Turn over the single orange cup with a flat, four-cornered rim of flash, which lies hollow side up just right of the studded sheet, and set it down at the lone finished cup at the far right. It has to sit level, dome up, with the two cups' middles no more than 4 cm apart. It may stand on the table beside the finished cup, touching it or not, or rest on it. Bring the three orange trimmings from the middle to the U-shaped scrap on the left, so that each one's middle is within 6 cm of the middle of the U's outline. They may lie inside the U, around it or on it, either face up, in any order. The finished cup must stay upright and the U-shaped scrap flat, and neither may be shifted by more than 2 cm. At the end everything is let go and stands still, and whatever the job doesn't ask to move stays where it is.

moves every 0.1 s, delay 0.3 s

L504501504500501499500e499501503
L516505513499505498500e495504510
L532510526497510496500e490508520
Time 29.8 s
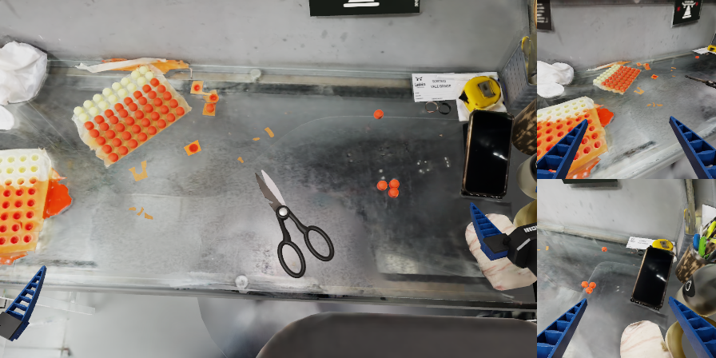C569 R587660302480557580597500524101e588647189 L408663283539528588591497460101e429643182

L548512536495515494500e486511531
L562513542494520495500e484513541
L572513543493523498500e483512549
L578512540491524501500e483508555
L579511534490525505500e484504560
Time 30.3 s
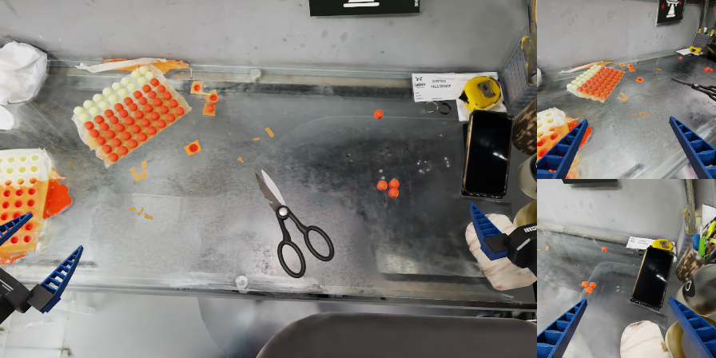C569 R587660302480557580597500524101e588647189 L423668295555530578583489446101e425646192

L574511527490525510500e486499563
L564512522491523514500e488493564
L551513518492520518500e490487562
L537513516494516522500e492482558
L523512516497513523500e495479552
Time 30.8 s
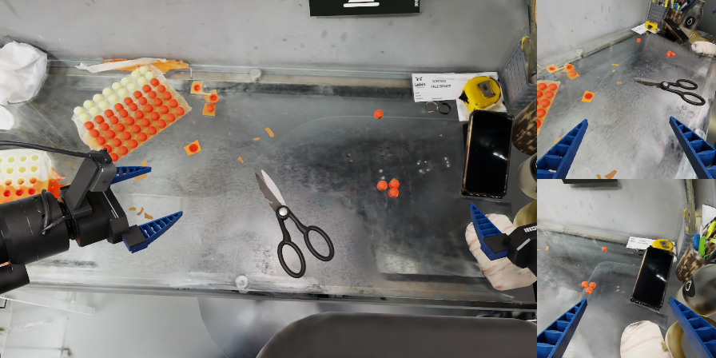C569 R587660302480557580597500524101e588647189 L458674311577545546558481421101e418649217

L511510516498509523500e497478546
L501508516499506522500e498478538
L496504515501504518500e498480530
L493502512502502514500e499485520
L494501508501501509500e499491512
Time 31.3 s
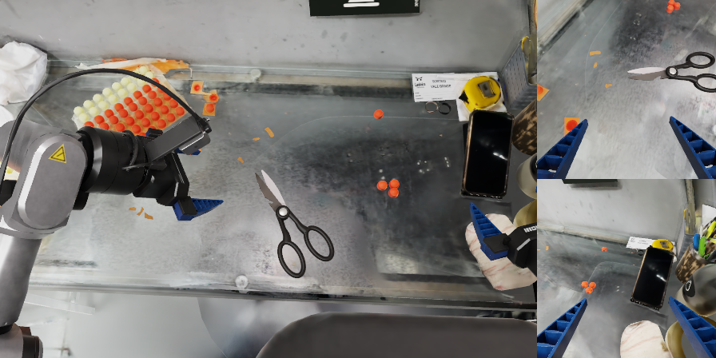C569 R587660302480557580597500524101e588647189 L474682320559578520541492409101e414640247

L498501503500500503500e500496505
hold
hold
hold
hold
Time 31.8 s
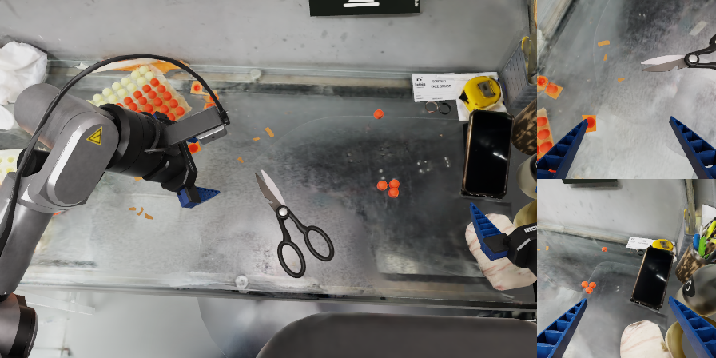C569 R587660302480557580597500524101e588647189 L473682324546586520540500408101e414634256

L503502500500502501500e502499503
L512506501499508502500e507497512
L523509502499515503500e516493522
L531512501498521504500e523489530
L533513502498525506500e529483536
L529512504499527509500e533477538
L521509507501527511500e536473536
